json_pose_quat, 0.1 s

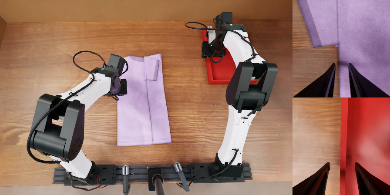R 529 -284 29, 24 0 -97, 0 -100 0, 44. L 353 153 21, 20 1 -98, 5 -100 0, 27. Camera 62 26 791, 31 -1 -95, -2 -100 0
{"right": {"position": [0.529, -0.284, 0.029], "rotation": [0.000, 0.993, -0.001, 0.121], "gripper": 0.044}, "left": {"position": [0.353, 0.153, 0.021], "rotation": [0.004, -0.995, -0.024, -0.100], "gripper": 0.027}}

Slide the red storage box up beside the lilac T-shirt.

{"right": {"gripper": 0.040}, "left": {"gripper": 0.024}}
